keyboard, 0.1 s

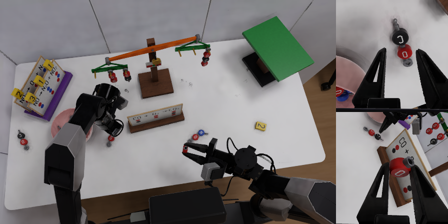R 60 761 135, -91 21 36, 17 -60 78, 23. L -213 892 236, -1 100 0, 82 1 -57, 40. Camera 944, 0 95 32, 100 0 0

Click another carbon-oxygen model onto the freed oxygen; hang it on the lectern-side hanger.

R> x23 L> d1 f11 w1 i1
